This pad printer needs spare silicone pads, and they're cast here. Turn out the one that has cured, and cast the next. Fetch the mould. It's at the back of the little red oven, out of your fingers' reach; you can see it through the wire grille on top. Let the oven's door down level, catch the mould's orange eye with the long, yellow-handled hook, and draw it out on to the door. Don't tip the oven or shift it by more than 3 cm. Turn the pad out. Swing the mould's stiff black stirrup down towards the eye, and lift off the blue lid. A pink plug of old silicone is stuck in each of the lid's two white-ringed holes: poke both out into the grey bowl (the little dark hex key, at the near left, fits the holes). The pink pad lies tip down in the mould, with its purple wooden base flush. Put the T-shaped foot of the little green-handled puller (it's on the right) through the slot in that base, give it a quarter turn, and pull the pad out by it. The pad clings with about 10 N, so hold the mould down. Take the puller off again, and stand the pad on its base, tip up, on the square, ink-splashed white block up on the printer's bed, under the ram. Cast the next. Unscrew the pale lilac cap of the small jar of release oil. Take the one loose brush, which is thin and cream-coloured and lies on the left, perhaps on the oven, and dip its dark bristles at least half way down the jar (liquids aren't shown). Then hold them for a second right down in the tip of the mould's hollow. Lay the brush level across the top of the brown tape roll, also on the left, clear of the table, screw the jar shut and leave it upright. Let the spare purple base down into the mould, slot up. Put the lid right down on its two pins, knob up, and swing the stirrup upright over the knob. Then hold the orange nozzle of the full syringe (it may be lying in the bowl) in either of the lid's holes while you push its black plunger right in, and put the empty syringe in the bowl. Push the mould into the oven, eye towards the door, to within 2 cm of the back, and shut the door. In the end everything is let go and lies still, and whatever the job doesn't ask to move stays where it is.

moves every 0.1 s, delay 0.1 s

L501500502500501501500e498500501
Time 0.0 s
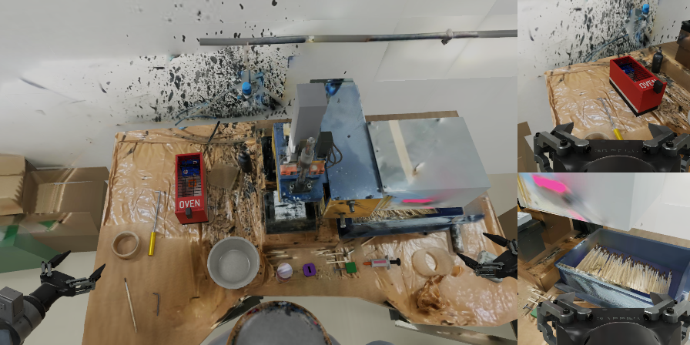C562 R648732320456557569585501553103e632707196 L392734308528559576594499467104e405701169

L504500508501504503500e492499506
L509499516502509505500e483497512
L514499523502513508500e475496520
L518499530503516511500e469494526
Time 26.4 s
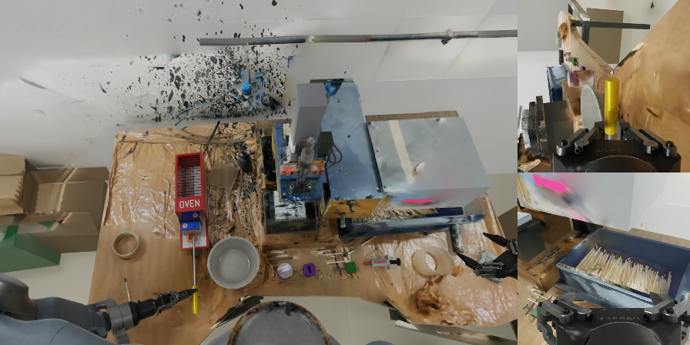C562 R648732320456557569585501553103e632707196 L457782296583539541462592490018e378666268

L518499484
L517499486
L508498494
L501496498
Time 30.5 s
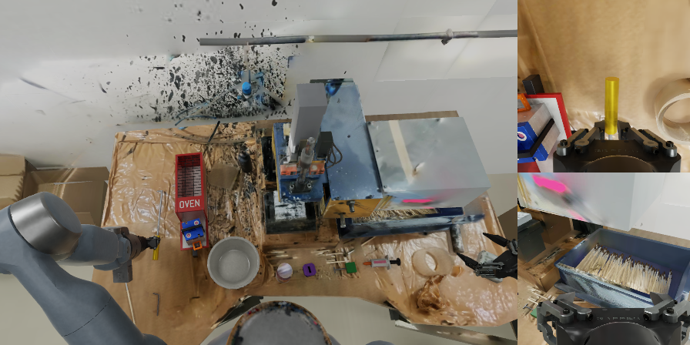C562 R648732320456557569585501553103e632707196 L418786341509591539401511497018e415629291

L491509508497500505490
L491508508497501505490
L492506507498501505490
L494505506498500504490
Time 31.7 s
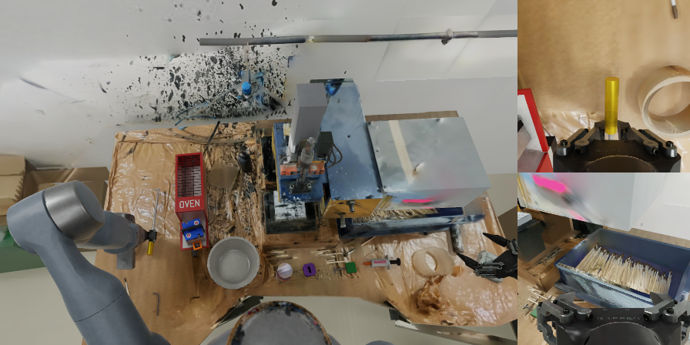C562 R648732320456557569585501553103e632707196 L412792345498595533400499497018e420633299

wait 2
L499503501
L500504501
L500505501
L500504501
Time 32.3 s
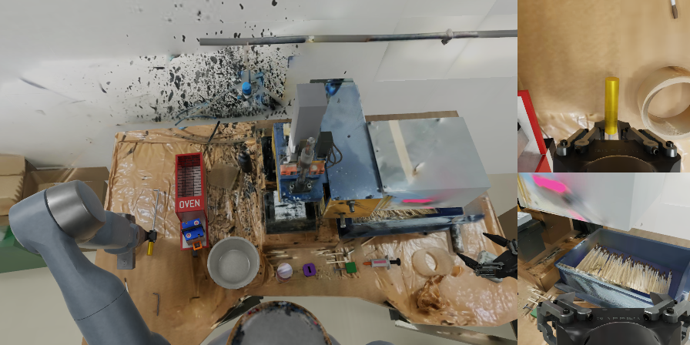C562 R648732320456557569585501553103e632707196 L412793345498595532400499497018e420634299

L500504501
L500504501
L500505500
L500504500
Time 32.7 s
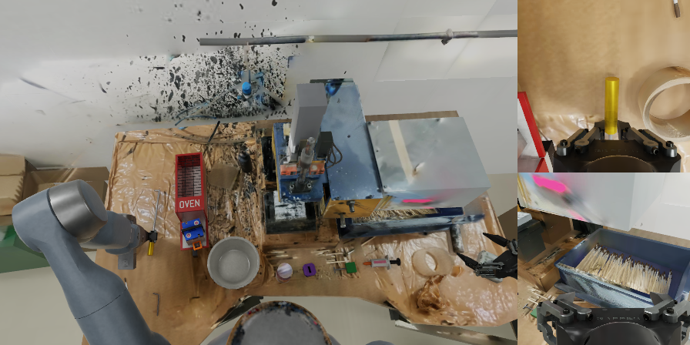C562 R648732320456557569585501553103e632707196 L412795346498595532400499498018e420636300

L500504500
L500503501
L500503501
L500503501
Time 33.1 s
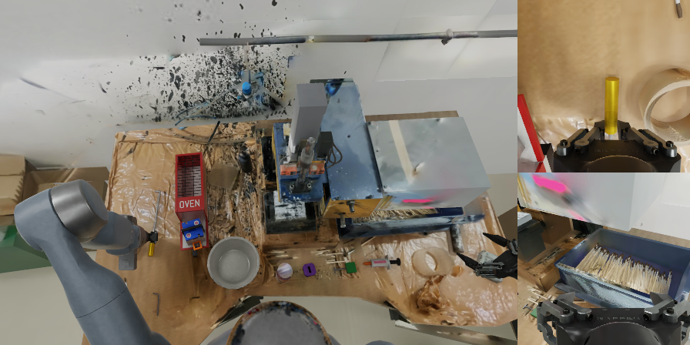C562 R648732320456557569585501553103e632707196 L412796346498595532400499498018e420637301

L500500500
L500500500
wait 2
L500500500500500500540
L500500500500500500540
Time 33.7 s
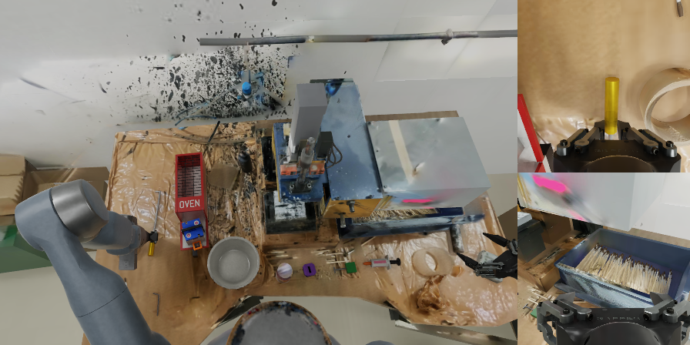C562 R648732320456557569585501553103e632707196 L412797346498595532400499498023e420637301

L500500500500500500536
L500499500500500500517
L500487500500500500505
L500475500
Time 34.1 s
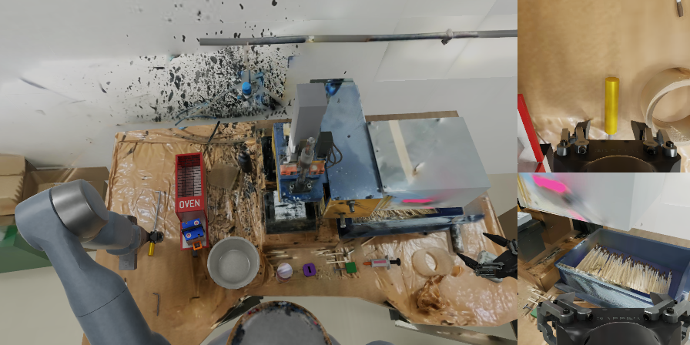C562 R648732320456557569585501553103e632707196 L412795345498595532400499497059e420635300

L500469501
L501469499
L501482499
L501494500
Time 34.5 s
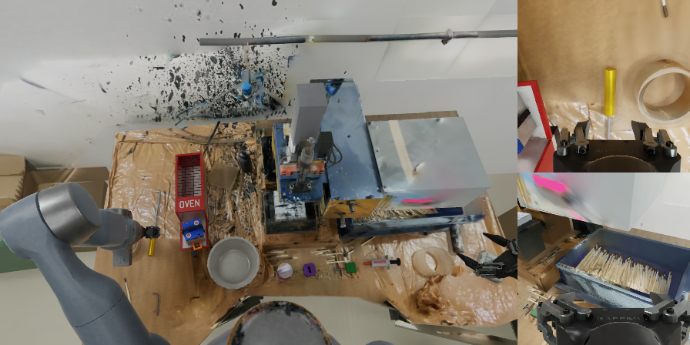C562 R648732320456557569585501553103e632707196 L412784346498594533400499497059e422628295

L501500498
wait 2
R492503501500499500500e500502501
R470510504499495501500e499506502
R438518506497489502500e498512505
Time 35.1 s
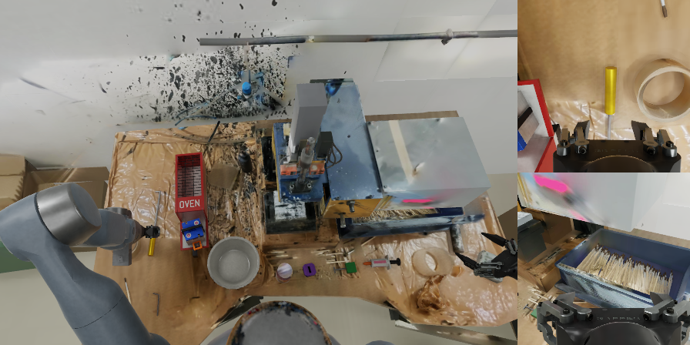C562 R643734321454557568583502555103e631709196 L412784346498595532400499497059e422627294

R409522506497484503500e497517508
R385520501498479503500e496521510
R369515491498476503500e495524512
R361505480500475503500e494525514
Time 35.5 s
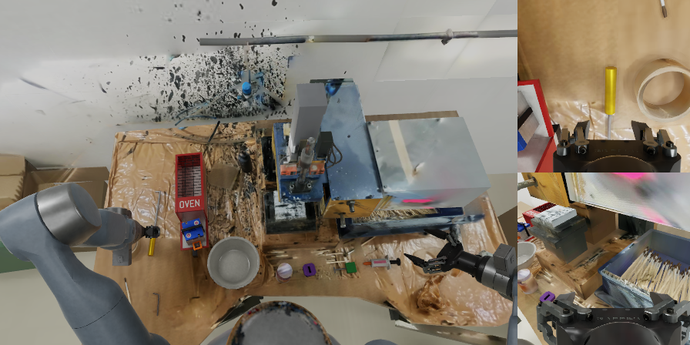C562 R600743323435558550566509575103e630716200 L412784346498595532400499498059e422627294

R362496467503474503500e493525514
R371487455504474504500e493523515
R388481449505476504500e494521516
R410479450506480503500e495517515
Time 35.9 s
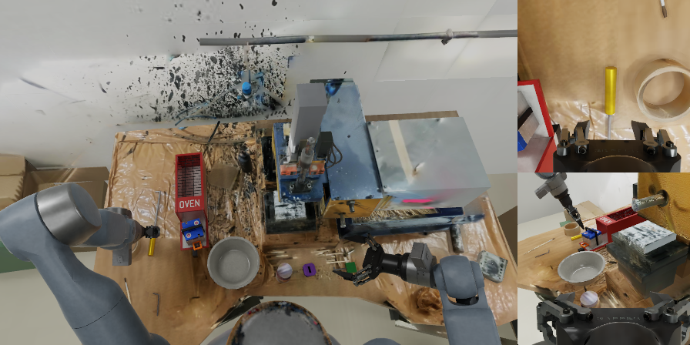C562 R548740310419553526535508593103e628725206 L412784346498595532400499498059e422627294

R435481458505485502500e496513512
R462487472503490501500e498508508
R485494489502496501500e499504504
R497499498
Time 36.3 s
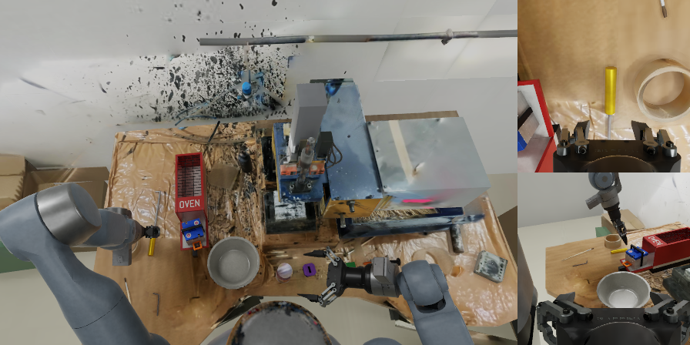C562 R530734299415550516521504598103e627729209 L412784346498595532400499498059e422627294

hold
hold
hold
R499500501e500500501
R496499505500501501500e499502503
